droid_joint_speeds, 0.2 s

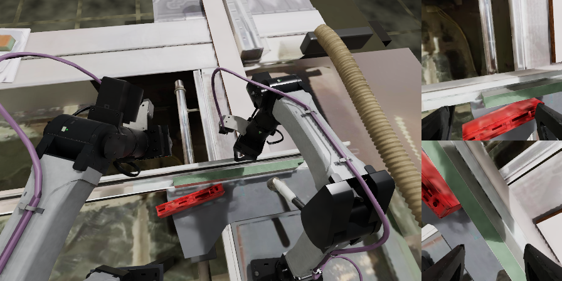R joints 10 110 99 -85 -19 -51, 322 -118 130, -16 30 -94, 85 -45 -29, 48. L joints -17 85 88 -69 6 -22, 315 112 219, 35 -22 -91, 1 -97 24, 69. Camera 94 5 708, 42 -6 -90, -7 -100 3

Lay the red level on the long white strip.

[0.33, -0.14, -0.18, 0.09, 0.14, -0.06, 0.45, 0.30, -0.24, -0.05, -0.16, -0.09, 0.34, 0.19]
